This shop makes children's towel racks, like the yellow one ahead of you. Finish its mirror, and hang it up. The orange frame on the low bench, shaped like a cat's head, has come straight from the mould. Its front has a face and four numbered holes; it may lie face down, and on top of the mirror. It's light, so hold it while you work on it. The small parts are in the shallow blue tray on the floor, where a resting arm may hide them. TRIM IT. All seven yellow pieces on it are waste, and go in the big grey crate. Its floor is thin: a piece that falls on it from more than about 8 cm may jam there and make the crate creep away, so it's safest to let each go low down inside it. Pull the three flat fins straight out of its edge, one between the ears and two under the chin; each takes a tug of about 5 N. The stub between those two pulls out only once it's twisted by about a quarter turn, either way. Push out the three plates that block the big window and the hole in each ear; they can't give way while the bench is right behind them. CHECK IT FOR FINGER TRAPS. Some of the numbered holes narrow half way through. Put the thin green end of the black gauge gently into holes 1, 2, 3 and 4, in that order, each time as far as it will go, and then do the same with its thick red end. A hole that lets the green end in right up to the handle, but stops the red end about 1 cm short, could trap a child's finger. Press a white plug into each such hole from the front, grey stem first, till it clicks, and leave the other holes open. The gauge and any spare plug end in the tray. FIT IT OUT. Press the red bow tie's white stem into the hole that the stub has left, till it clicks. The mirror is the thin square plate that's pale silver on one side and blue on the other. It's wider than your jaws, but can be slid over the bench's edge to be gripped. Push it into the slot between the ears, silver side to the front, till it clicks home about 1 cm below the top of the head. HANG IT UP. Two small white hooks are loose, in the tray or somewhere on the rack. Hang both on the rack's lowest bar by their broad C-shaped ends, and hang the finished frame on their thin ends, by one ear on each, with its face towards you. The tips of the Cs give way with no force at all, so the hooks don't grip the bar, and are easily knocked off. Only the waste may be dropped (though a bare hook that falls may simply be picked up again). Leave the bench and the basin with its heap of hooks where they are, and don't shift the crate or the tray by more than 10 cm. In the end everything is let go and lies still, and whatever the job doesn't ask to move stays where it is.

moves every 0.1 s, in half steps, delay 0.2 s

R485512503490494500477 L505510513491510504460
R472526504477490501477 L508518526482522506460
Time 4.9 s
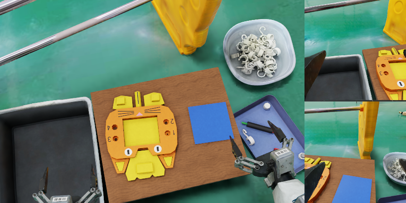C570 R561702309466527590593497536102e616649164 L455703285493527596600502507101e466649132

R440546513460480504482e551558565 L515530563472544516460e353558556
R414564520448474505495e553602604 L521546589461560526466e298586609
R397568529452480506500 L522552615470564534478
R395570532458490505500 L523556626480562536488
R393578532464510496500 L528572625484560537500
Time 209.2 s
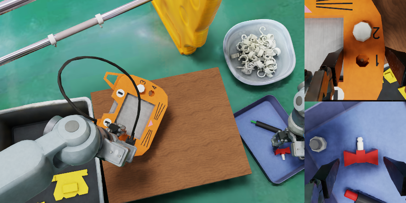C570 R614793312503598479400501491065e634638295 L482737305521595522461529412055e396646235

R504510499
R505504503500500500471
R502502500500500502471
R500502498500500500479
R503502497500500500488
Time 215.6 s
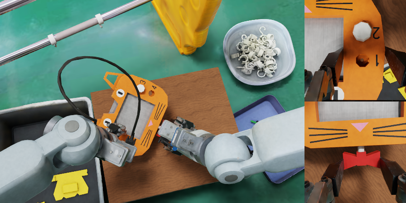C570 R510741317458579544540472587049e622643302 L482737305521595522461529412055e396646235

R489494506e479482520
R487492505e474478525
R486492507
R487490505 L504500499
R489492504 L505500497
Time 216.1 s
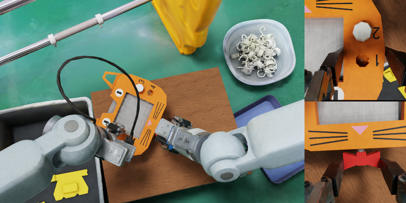C570 R509741318459580544540472587049e619641305 L481737305520595522461529412055e396646235

R489492504e490492508 L505500497
R491494502e492492508 L504500499
R493494503 L502500498
R493494503
R493494503
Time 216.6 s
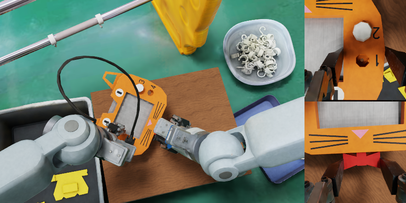C570 R508740318459580544540472587049e617639306 L482737305521595522461529412055e396646235

R493494503
R493494503
R494496501
R496496499
R500498500
R502498498
R505500497
R502500498500502502516e494488509
R500500498500502502516e492488508
R502500500500500498513
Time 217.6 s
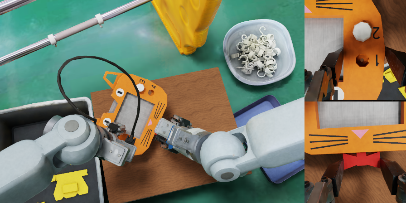C570 R508740318458579544541473587051e617639306 L482737305521595522461529412055e396646235

R505504497
R504504499
R504504499
R504504499
R504504499
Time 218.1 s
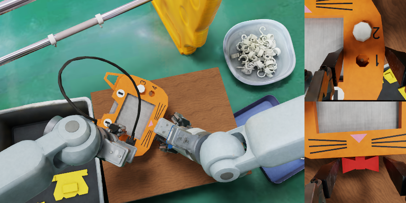C570 R508740318458579545541472587064e618637306 L482737305521595522461529412055e396646235

R504504499
R514498493
R521492486
R535480489499502506536
R543470493495504513536
R540468525488510526527 L492494507505504505490
R525466553485512540509 L487488513508506508490
R525468583486516544500 L474476525515512514490
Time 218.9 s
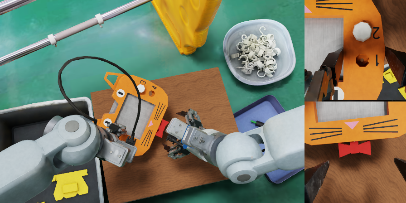C570 R515735316451577541545482587099e628633301 L481737305520595523460529413055e396645235

R525472592484518546500 L461468536522516521490e495490495
R520472595481518547500 L455466545523518526490e497492497
R522474595479516547500 L458470550523518524490
R510478592476514544500 L455474556523516526490
R498482592474512543500 L451478557523516528490
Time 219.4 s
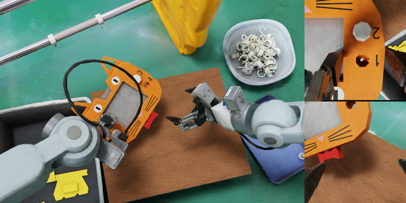C570 R518726336427557537556520580100e640628291 L471730316506592539443535425055e395643235

R481482588472508543500 L453484557520514529490
R474488589473504541500 L450490559520512529490
R468488589471502541500e453560527 L452496561520512529490
R470492588469502540500e443568526 L450500561520512531490
R475490587469502538500 L452506561520510531490e513520515
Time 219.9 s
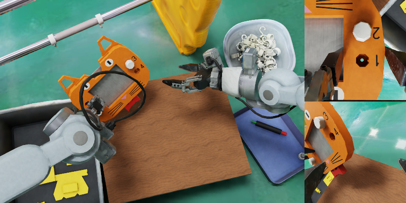C570 R511720356410533528543561567100e634636294 L458726331489582557426531440055e396642238

R476494583469500536500 L452512561520508531490e517526516
R484498564478500526500 L453522557517506533490
R494504544487502513500 L453528557519504535490
R504504521495502505500 L455534556519502535490
R502502509 L456542550517502534490
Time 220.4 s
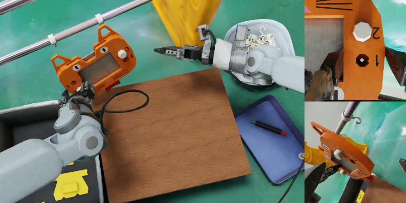C570 R504717371403513522523584550100e621648300 L446727348472563573414518452055e400646244

L462542541516500530490
L466540533514498528490e538548514
L474540525510500521490e532548505
L478542518505498513490
L482536518505498507490
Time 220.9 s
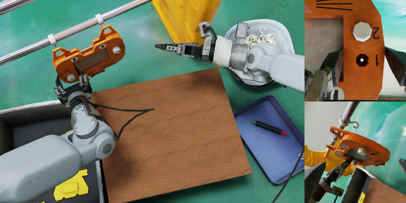C570 R505717373403513522522584549100e619649301 L439736359460544581411503455055e408655250

L488534518
L492526510
L492518507e510522490
L499508504e507518487
L500506500
